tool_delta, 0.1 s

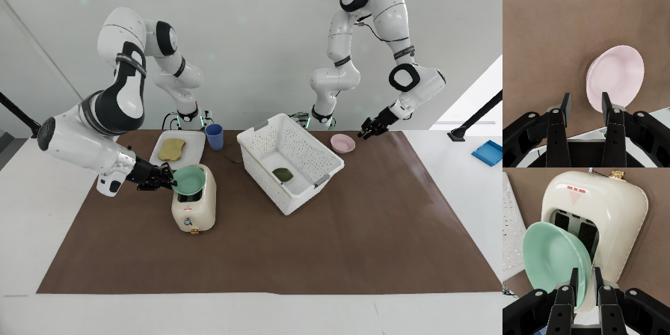R -270 600 361, 45 88 17, -83 48 -29, 20. L 553 708 705, -45 89 -3, -89 -45 -6, 41. Camera 790, 1 81 59, 100 -1 0

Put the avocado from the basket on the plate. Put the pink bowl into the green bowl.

R499491464499500498500 L500500500500500500499
